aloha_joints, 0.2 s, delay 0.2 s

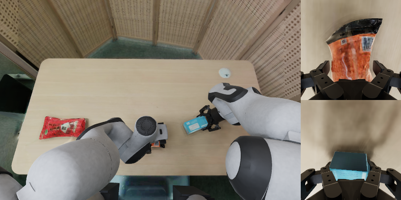R joints 1 22 -15 -135 39 131 -23, 423 -295 18, -18 44 -88, -93 -37 0, 57. L joints -28 8 -10 -154 5 162 -5, 318 -2 42, -1 0 -100, -99 -14 1, 85. Camera 206 -20 903, 36 1 -93, 4 -100 0
[-0.485, 0.138, -0.168, -2.696, 0.080, 2.824, -0.085, 1.00, 0.017, 0.391, -0.266, -2.350, 0.684, 2.286, -0.405, 0.67]

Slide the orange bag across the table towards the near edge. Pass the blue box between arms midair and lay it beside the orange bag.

[-0.479, 0.122, -0.177, -2.730, 0.052, 2.849, -0.055, 1.00, 0.017, 0.391, -0.266, -2.350, 0.684, 2.286, -0.405, 0.66]
